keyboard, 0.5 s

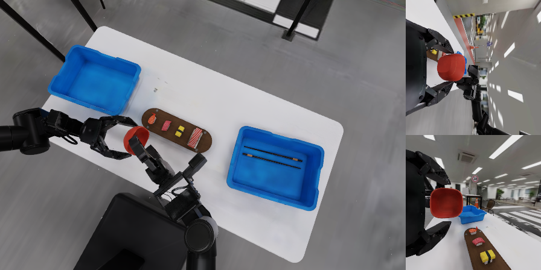R -208 623 139, -61 16 77, 16 98 -7, 104. L -217 623 134, 98 3 -20, -20 1 -98, 85. Camera 820, -1 97 24, 100 1 0

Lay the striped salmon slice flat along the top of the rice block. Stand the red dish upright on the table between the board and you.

R> a4 f1 w5 x27 L> x10
